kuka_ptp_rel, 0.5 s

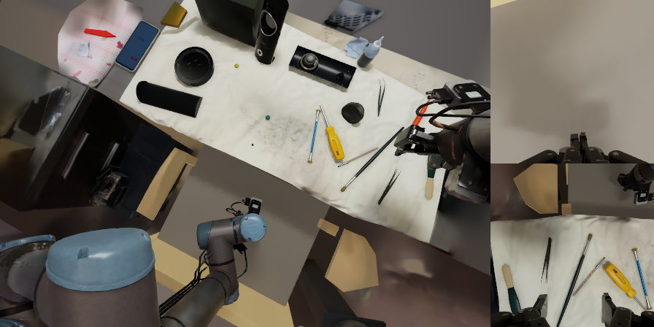R joints 73 -89 108 -108 -90 1, 494 -400 495, 0 0 -100, 31 95 0, 64. L joints 16 -33 113 -162 -95 -33, 247 -55 28, -11 10 -99, 63 77 0, 3. Camera 380 -100 1000, 11 9 -99, 13 -99 -7

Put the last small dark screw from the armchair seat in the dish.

L: PTP_REL {A1 -0.06, A2 -0.21, A3 0.11, A4 0.10, A5 -0.01, A6 -0.06}
L: GRIP(0.2)
